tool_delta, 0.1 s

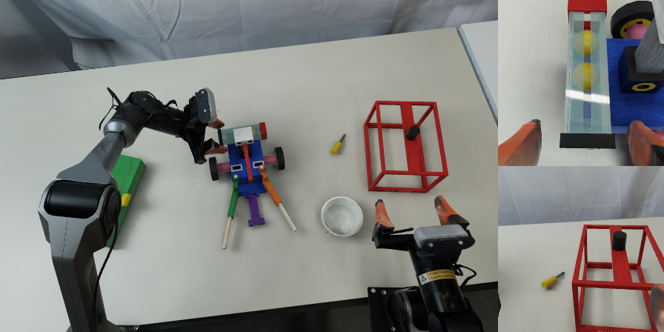R 273 675 202, -7 22 97, 100 6 6, 98. L -98 793 409, 67 73 10, 15 0 -99, 56. Camera 867, -3 92 39, 100 4 0

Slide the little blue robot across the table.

L500500500500500500459
